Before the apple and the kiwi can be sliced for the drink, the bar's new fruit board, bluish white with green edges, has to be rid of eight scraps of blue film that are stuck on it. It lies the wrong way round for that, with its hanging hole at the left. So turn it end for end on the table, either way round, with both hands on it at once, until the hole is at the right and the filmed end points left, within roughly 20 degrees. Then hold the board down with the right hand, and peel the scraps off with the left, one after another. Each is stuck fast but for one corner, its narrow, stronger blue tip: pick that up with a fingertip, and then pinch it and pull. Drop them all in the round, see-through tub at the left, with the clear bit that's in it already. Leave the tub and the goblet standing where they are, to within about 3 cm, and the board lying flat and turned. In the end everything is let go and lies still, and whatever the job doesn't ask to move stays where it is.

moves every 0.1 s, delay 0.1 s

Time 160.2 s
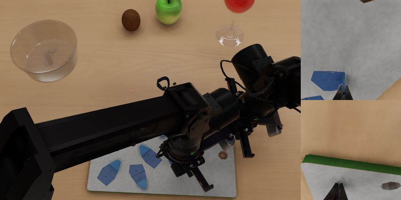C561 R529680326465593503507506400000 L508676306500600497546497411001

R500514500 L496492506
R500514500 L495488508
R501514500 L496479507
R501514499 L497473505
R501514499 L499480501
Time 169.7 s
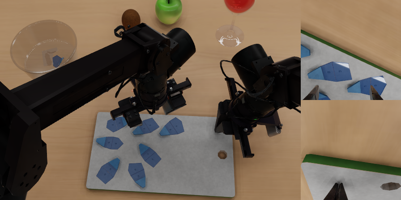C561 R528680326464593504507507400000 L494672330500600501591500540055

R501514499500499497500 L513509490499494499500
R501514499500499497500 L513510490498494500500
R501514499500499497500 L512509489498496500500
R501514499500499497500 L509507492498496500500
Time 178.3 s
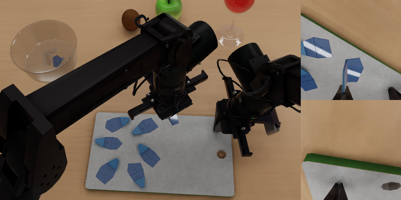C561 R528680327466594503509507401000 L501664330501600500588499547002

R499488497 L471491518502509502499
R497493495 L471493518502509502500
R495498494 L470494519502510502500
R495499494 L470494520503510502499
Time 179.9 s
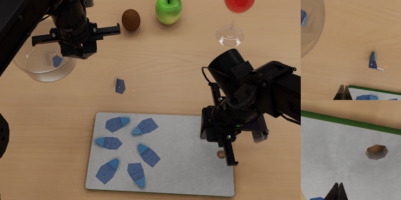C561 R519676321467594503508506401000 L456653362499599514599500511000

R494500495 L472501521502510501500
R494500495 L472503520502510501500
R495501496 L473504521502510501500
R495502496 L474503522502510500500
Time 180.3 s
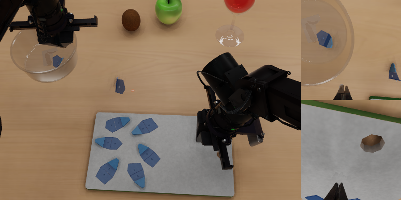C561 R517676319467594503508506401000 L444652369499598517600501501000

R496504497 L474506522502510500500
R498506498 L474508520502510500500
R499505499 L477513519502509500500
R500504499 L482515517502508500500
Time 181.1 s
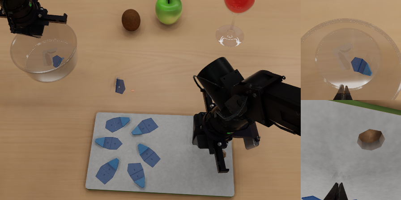C561 R515677318467594504508507401000 L428658380500598521599503486000

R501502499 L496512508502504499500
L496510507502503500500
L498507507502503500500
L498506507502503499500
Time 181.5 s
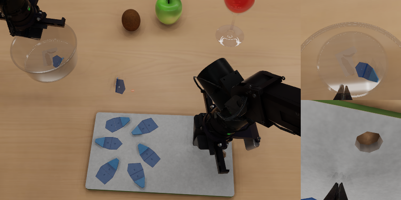C561 R516678318467594503508506401000 L426661382501598522598503483000

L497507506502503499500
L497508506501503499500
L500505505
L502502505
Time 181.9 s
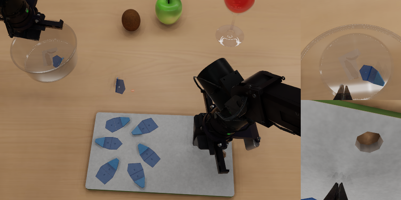C561 R516678318467594503508506401000 L424663382501597523598503481000

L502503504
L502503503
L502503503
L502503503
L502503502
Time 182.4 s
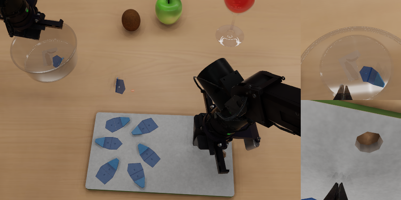C561 R516678318467594503508506401000 L424663383502597523598503480000

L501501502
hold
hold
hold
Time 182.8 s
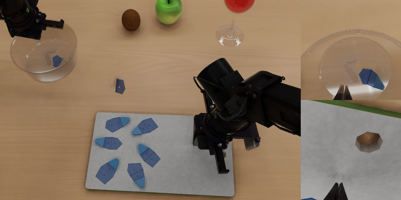C561 R516678318467594503508506401000 L425664384502597523598503479000

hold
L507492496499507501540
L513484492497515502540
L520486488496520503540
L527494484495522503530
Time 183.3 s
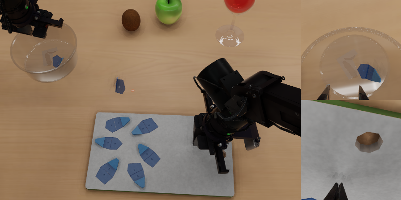C561 R516678318467594503508506401000 L427660383503597522595504469037

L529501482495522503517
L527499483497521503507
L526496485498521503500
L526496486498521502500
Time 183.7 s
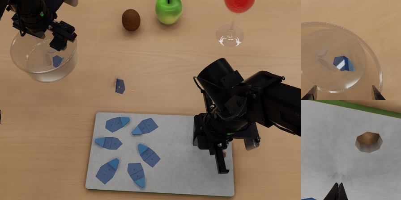C561 R516678318467594503508506401000 L437660377505599515583504445060

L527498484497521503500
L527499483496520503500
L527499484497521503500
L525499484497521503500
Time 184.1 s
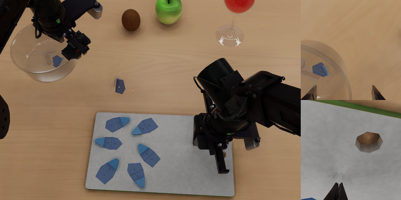C561 R516678318467594503508506401000 L448660371505599510566504425060

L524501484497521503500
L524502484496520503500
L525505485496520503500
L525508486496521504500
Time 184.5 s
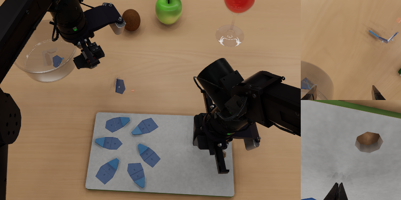C561 R516678318467594503508506401000 L458661366505600504544502410060

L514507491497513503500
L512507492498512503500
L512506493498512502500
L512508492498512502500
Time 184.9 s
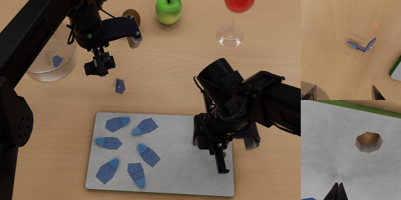C561 R516678318467594503508506401000 L465663363503600501526500403060

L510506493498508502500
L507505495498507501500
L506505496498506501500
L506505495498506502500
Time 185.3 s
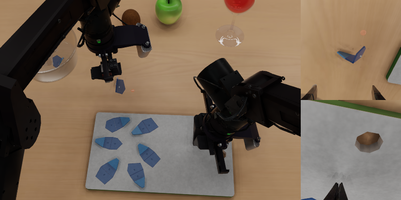C561 R516678318467594503508506401000 L469665360501600499515499401060

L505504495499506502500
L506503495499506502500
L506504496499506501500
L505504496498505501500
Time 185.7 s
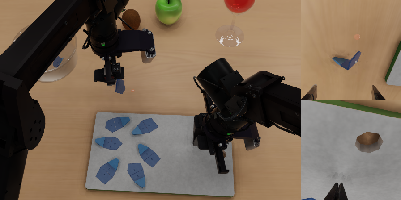C561 R516678318467594503508506401000 L471667359500600498508498400060

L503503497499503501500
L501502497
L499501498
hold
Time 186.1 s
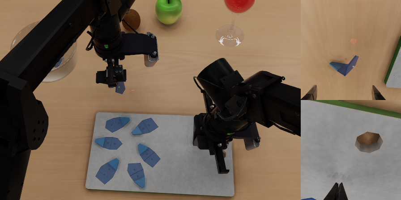C561 R516678318467594503508506401000 L473668358500600496504496400060

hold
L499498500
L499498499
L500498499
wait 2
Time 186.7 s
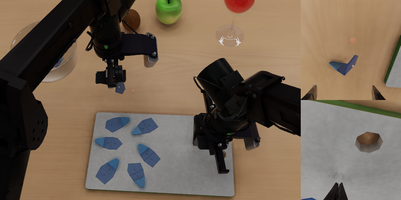C561 R516678318467594503508506401000 L472668358499600497504497400060

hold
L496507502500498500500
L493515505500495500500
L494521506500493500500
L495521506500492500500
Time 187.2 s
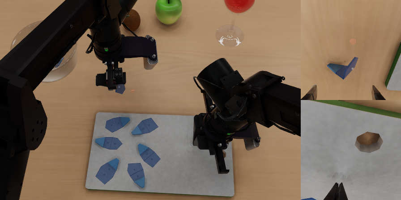C561 R516678318467594503508506401000 L472671358499600496506496400060

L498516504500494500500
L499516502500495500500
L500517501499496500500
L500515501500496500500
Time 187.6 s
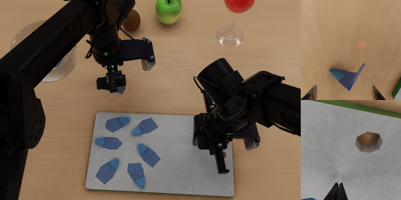C561 R516678318467594503508506401000 L471676359499600496512497401060

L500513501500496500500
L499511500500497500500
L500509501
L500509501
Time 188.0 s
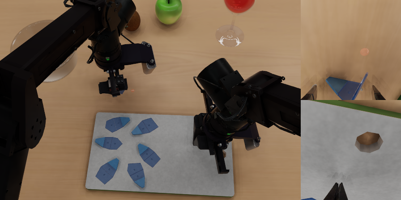C561 R516678318467594503508506401000 L470680359499600496515496401060

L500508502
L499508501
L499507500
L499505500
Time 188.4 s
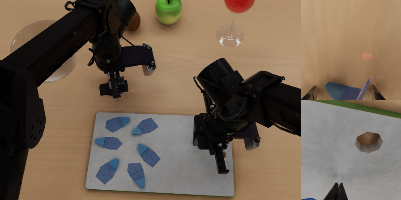C561 R516678318467594503508506401000 L471681359499600497515497401060

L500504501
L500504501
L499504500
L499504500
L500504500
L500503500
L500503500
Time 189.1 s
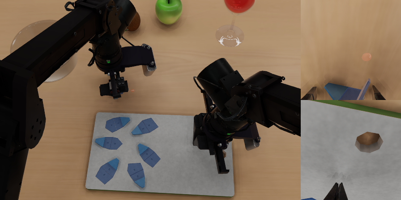C561 R516678318467594503508506401000 L471682359499600497516497401060

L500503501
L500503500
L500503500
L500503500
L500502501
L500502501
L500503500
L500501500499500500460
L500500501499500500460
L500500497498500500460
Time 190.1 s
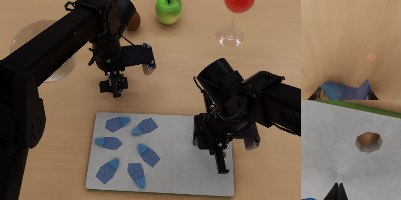C561 R516678318467594503508506401000 L471682360499600498516498401037

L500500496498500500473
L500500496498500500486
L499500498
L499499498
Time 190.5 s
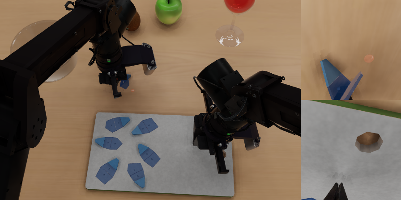C561 R516678318467594503508506401000 L471682360500600497516497401000

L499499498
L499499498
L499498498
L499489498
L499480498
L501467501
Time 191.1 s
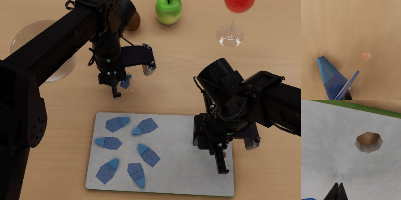C561 R516678318467594503508506401000 L471681359499600495516495401000

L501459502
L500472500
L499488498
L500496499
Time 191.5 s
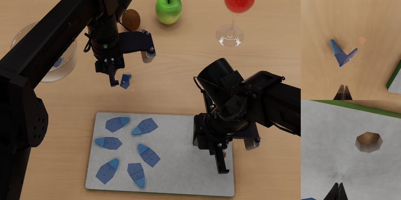C561 R516678318467594503508506401000 L471670360499600495516496401000

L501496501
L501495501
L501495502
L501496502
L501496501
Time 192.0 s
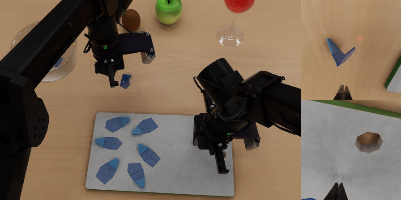C561 R516678318467594503508506401000 L470670359499600495516495401000

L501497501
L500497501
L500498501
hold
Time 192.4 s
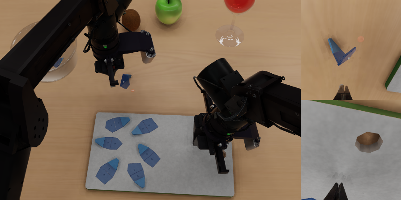C561 R516678318467594503508506401000 L471670360499600495516496401000

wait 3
L504500503501492499524
L507501505502485499524
L509503506502480499517
L510507505501479498500
L510508505501479498500
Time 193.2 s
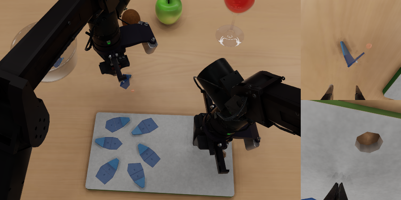C561 R516678318467594503508506401000 L472668362501600499534499406023

L510507506501479498500
L511507507501479498500
L511507506501479498500
L510507505501479498500
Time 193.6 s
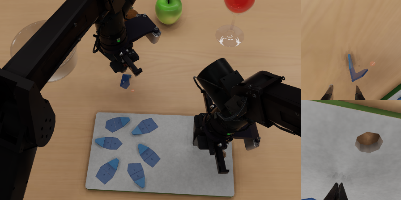C561 R516678318467594503508506401000 L476669364503600503557500418023

L510507506501479498500
L506514504498486500500
L502521500496493502500
L498521496495498503500
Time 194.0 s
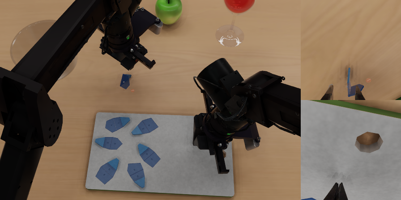C561 R516678318467594503508506401000 L479671366505600505573500431023

L498518497496500503500
L498516498496500502500
L499515498496500502500
L499513497497500502500
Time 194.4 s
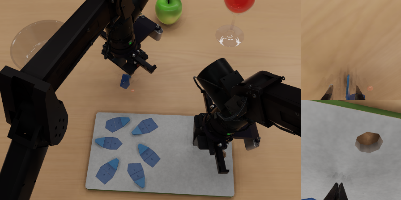C561 R516678318467594503508506401000 L479676366503600501574499432023

L499510497
L499510498
L499510499498500501500
L499510499
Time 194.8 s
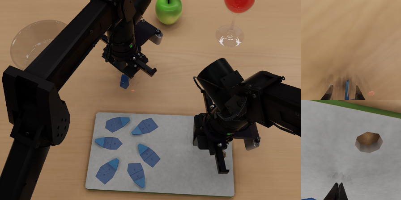C561 R516678318467594503508506401000 L478679365502600499574498432023

L499509499
L499508498
L499506498
L499506499
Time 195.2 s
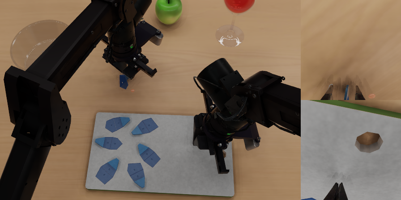C561 R516678318467594503508506401000 L479680366501600499574498432023

L499505499
L499505499
L499504498
L500502499
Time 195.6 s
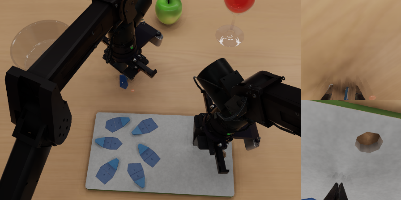C561 R516678318467594503508506401000 L478681365501600498574498432023

hold
hold
hold
hold
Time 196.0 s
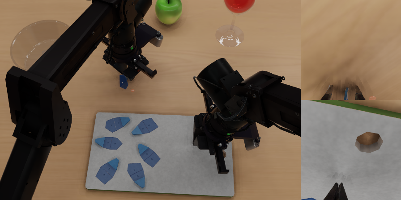C561 R516678318467594503508506401000 L478681365501600498574498432023

L500501499499500500477
L500501498500500500477
L500501498500500500489
hold
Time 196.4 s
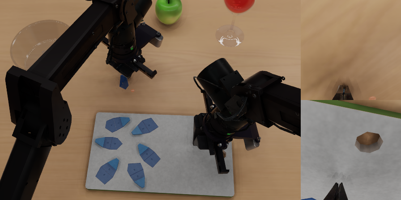C561 R516678318467594503508506401000 L478681365501600498574498432002

L500500499
L499498499
L499490499501500500499
L500481500503500499499
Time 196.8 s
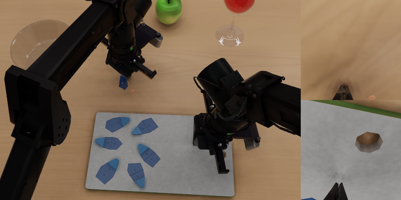C561 R516678318467594503508506401000 L478681365501600497574498432001

L501471502506500498500
L501463503508500497500
L502474502506500497500
L502488502503500498500
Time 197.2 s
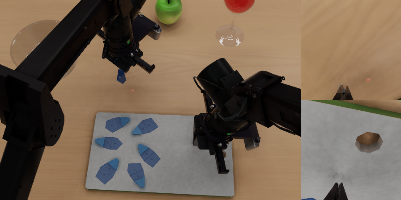C561 R516678318467594503508506401000 L478672365503600503574500432001

L502497501
L501498501
L501498501
L501498501
L501499501
L501499501
L501499501
hold
L490491505501501500499
L479484508502501501499
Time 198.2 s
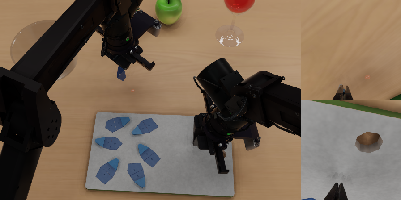C561 R516678318467594503508506401000 L478670365504600504573500432002

L471480509502501501499
L468480509502501502499
L470477509503502502499
L471477508503503502499
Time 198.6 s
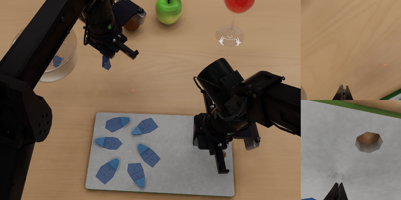C561 R516678318467594503508506401000 L469663370504600508573502432002

L470481507502503502499
L469485507501503503499
L466492508500502503499
L465495508500502503499
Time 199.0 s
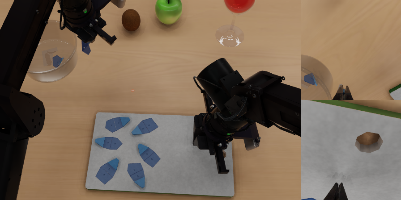C561 R516678318467594503508506401000 L459654374504599513572506431002

L465498510500502503499
L466500512500503502499
L466503513500503502499
L467504514501503502499
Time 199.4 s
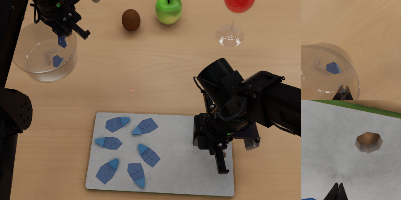C561 R516678318467594503508506401000 L445653377503599516571509430002

L469509514501503501499
L471514513501503501499
L476521511
L483522510499502501499
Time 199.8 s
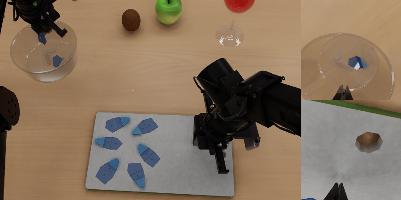C561 R516678318467594503508506401000 L433656382502598518569512429002

L493515504502502500499
L494513502
L497510500
L497508503505501500499
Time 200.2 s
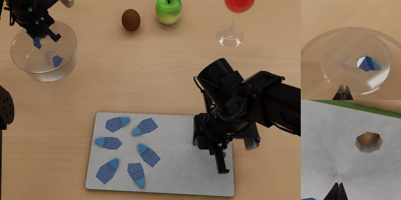C561 R516678318467594503508506401000 L429663383501599514568509427002

L496503509507501500499
L495506508504501500499
L495508503
L496506503
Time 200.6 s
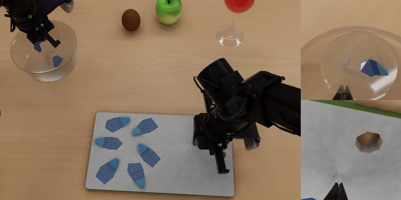C561 R516678318467594503508506401000 L428666384501598519568513427002

L497505503502501500499
L497505502
L497504502
L498501502
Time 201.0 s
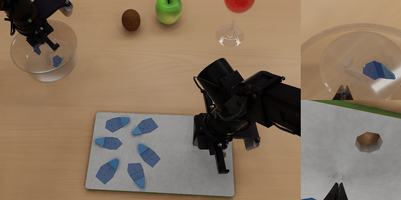C561 R516678318467594503508506401000 L426668384501598519567513427002

hold
L501498501
L501498501
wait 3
R499503500 L500496501501500500540
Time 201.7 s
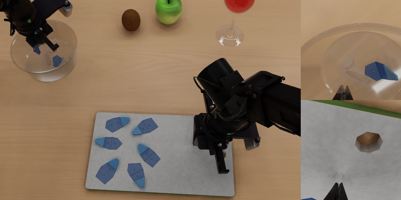C561 R516678318467594503508506401000 L426669385502598520567514427002

R498506501 L500492500501500500540
R498508501 L506482494500500500540
R498508500 L512475486498501500525
R499507500 L518479478496500501512
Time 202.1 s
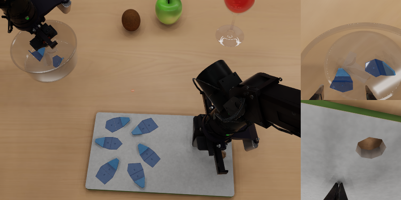C561 R515680318467594503508506401000 L427664384502598521567514427048

R499506500 L524487473496500501500
R499508500 L524498470495500501500
R499510501 L523502472496499501500
R499511501 L523504474
